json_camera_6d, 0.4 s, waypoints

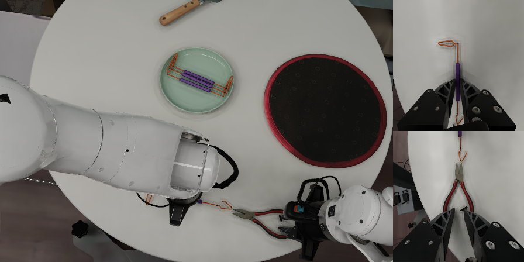R 188 200 843, -37 26 89, 25 -90 36, 23. L -27 144 856, -4 37 93, 21 -91 36, 7. Camera 865, 5 -36 -93
{"right": {"position": [0.188, 0.200, 0.843], "rotation": [-0.895, -0.359, -0.266, 0.252, -0.897, 0.363], "gripper": 0.023}, "left": {"position": [-0.027, 0.144, 0.856], "rotation": [-0.978, -0.204, 0.041, 0.205, -0.908, 0.365], "gripper": 0.007}}

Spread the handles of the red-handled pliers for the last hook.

{"right": {"position": [0.187, 0.202, 0.846], "rotation": [-0.894, -0.360, -0.266, 0.253, -0.897, 0.363], "gripper": 0.022}, "left": {"position": [-0.031, 0.146, 0.856], "rotation": [-0.965, -0.257, 0.052, 0.258, -0.895, 0.365], "gripper": 0.000}}
